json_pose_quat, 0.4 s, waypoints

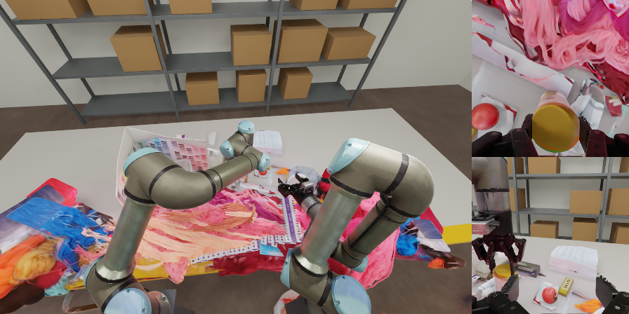R 485 -260 259, 93 25 -26, 26 -97 0, 88. L 644 -70 141, 0 0 -100, -20 98 0, 53. Camera -49 15 1033, 66 -3 -75, -5 -100 0
{"right": {"position": [0.485, -0.260, 0.259], "rotation": [0.080, -0.787, -0.104, -0.602], "gripper": 0.088}, "left": {"position": [0.644, -0.070, 0.141], "rotation": [0.002, 0.102, -0.995, 0.001], "gripper": 0.053}}

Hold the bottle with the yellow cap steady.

{"right": {"position": [0.542, -0.214, 0.256]}, "left": {"position": [0.636, -0.098, 0.216], "gripper": 0.013}}
